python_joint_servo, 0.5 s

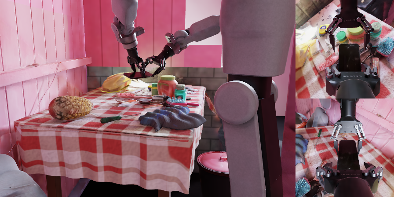R joints 17 41 -78 72 53 7 -43, 604 -144 163, 27 75 -61, 96 -16 23, 101. L joints -33 -79 100 -62 -65 9 39, 613 -102 157, 13 -51 -85, -96 17 -25, 75. Camera -345 968 329, 63 -75 -21, -76 -64 0
right.servo_j([0.302, 0.720, -1.354, 1.264, 0.917, 0.124, -0.756])
right.gripper.move(0.101)
left.servo_j([-0.571, -1.386, 1.738, -1.077, -1.143, 0.154, 0.686])
left.gripper.move(0.075)

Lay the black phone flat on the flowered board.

right.servo_j([0.290, 0.738, -1.355, 1.254, 0.916, 0.122, -0.742])
right.gripper.move(0.102)
left.servo_j([-0.544, -1.366, 1.674, -1.075, -1.079, 0.181, 0.702])
left.gripper.move(0.034)
